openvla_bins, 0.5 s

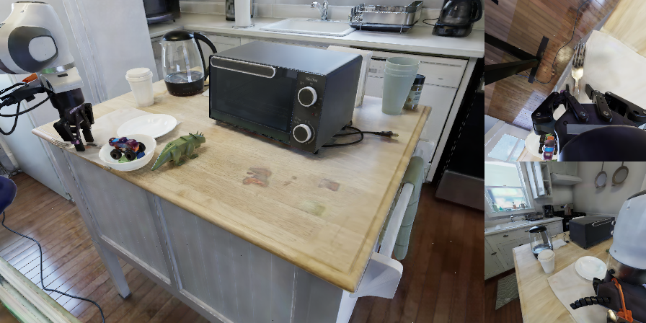R -436 -51 830, 4 84 55, 8 -55 83, 46. Camera 412, -4 -83 -55

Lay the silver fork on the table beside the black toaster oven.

128 128 128 128 128 128 134
